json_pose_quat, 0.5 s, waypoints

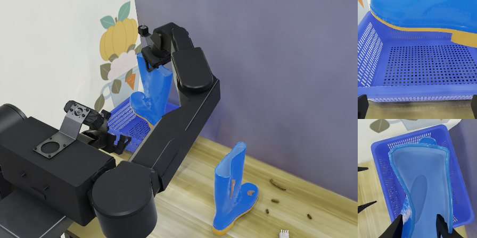R 573 173 361, 14 45 -88, 97 -24 4, 32. L 446 241 127, 93 2 -37, 1 -100 -2, 99. Camera -463 -652 1128, 66 46 -60, 57 -82 0
{"right": {"position": [0.573, 0.173, 0.361], "rotation": [0.135, -0.762, -0.600, -0.201], "gripper": 0.032}, "left": {"position": [0.446, 0.241, 0.127], "rotation": [0.010, -0.827, -0.001, -0.562], "gripper": 0.099}}

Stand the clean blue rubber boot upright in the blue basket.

{"right": {"position": [0.577, 0.166, 0.260], "rotation": [0.138, -0.760, -0.607, -0.188], "gripper": 0.000}}
